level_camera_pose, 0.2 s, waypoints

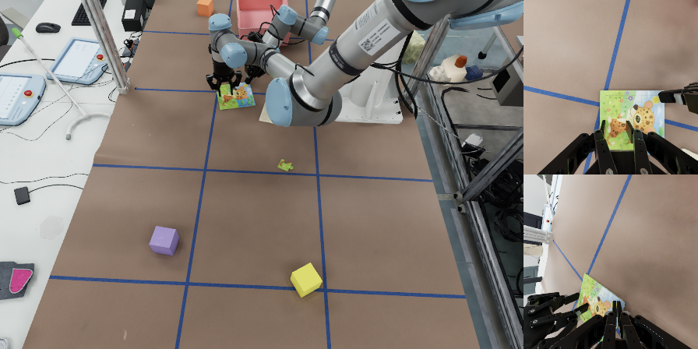R -37 998 1162, -50 82 -29, 71 58 41, 5. L -127 993 1082, 0 100 0, 98 0 21, 46. Camera 1017, 2 82 57, 100 -2 0
R491749540450582471571558541005 L468748521500600500598500521046

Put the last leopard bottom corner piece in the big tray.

R491750541451582472571557541005 L476743508500600500595500532046
